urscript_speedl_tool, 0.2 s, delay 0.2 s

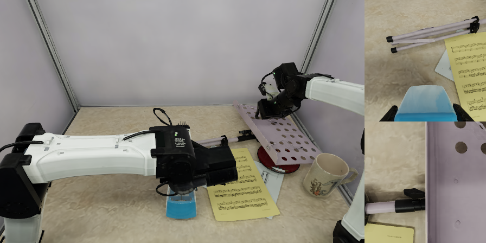R 303 502 636, -18 85 50, 98 8 21, 42. L -7 454 363, -2 70 72, 100 3 1, 53. Camera 666, -1 64 77, 100 1 0

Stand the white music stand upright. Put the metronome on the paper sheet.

speedl(in_tool([0.000, 0.000, 0.000, 0.00, 0.00, 0.00]), a=5) # right
rq_move(141) # right
speedl(in_tool([-0.027, 0.010, 0.022, 0.00, 0.00, 0.00]), a=5) # left
rq_move(225) # left
